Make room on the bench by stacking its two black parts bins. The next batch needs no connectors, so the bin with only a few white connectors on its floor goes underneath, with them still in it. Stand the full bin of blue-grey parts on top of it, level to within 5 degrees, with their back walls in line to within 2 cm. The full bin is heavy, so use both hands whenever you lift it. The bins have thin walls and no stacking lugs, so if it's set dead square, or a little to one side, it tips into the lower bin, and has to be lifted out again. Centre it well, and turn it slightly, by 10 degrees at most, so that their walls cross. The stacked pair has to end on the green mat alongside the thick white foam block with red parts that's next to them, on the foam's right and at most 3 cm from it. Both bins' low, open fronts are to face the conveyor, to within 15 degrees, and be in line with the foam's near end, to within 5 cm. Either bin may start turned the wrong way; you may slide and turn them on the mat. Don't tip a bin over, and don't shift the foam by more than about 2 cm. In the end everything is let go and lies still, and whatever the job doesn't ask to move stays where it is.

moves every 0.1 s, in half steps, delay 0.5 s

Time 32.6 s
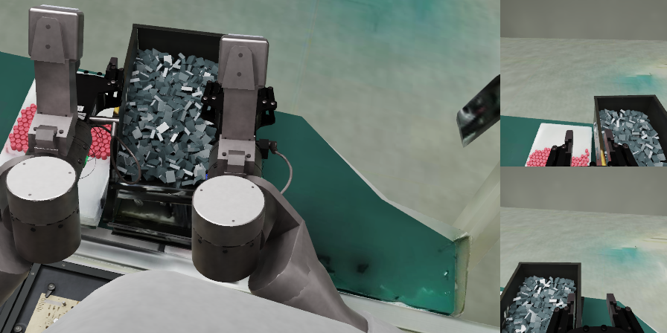C553 R516637390504524597600500495039e572661291 L471637392504524597600500496039e420671291

done
